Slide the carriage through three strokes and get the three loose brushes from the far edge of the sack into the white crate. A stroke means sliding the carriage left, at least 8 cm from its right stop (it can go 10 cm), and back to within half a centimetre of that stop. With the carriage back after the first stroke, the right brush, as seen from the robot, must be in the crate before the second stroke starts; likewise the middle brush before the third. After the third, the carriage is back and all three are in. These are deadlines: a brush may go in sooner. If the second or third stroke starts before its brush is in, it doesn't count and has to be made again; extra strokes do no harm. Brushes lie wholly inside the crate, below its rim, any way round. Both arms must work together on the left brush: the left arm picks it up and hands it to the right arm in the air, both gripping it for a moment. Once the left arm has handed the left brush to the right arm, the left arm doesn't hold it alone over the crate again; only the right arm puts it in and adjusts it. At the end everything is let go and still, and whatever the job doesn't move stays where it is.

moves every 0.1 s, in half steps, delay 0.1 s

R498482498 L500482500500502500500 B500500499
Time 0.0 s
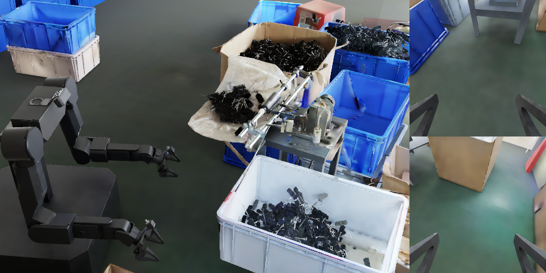C534 R459859572584551483489486402099e341837577 L470862709583555504494516401099e354837725

R498464500502496500500 L500466502500504502500
R500434496502494498500 L504434502500506500500
R497414486500494496500 L507414509502508498500
R499386484499494494500 L513384511502510496500
R499370484502492496500 L513370511502510498500
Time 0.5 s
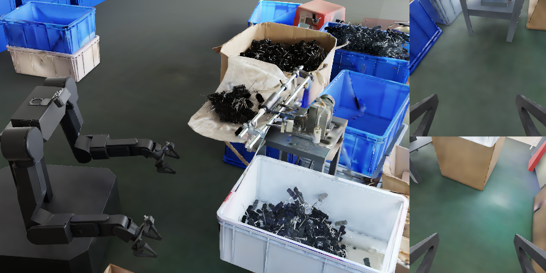C534 R456849571581558487493488401099e342835572 L469851707578562496484513402099e357835728

R504352484501490492500 L515356511501512494500
R502350480499492490500 L513358511501512494500
R499358484499492492500 L509364513504512496500
R497364486499490494500 L509366509502512498500
R497362484499492492500 L509364511502510496500
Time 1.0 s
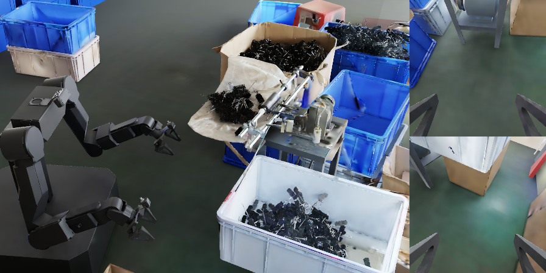C534 R455820568580560496502491400099e349830563 L469822705574565485470511405099e369830735

R494360480499492492500 L509364511502510496500
R495364486501490494500 L507368509502512498500
R494366482499492494500 L509370509502510498500e578426563
R495366484499492494500e549424419 L509370511500510498500e573384612
R493368485499492494500e539404400 L503378510508512499500
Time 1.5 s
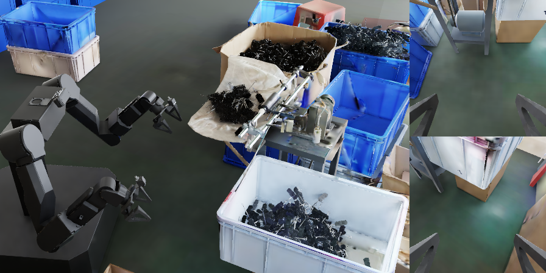C534 R453790564580560505508498400099e360816548 L470791703569566471458505410099e387813746

R488374483490490499500 L503382514510510501500
R491378493496490498500 L502382500504514502500e545340590
R489384493494490501500e503350399 L505384508506510501500e535342571
R489384489494490501500e496352418 L505386516506508501500
R491386485494492501500 L511388513504508504500
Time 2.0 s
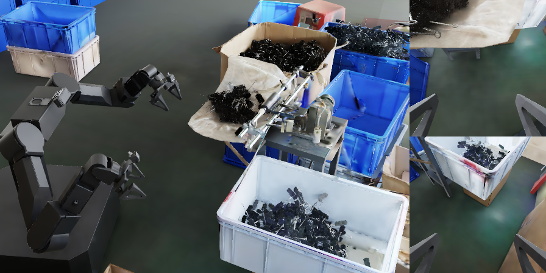C534 R450759560578562511517496402099e364785525 L469761702563569464445507417099e399776768

R495388484500492500500 L513390511501508506500e513362527
R496392482502492502500e491376465 L514386523503504506500e500360526
R496392476500496504500e483370469 L515388527503502506500
R495390468498498504500 L516390519499504506500
R498392476500496504500 L515390515499506506500
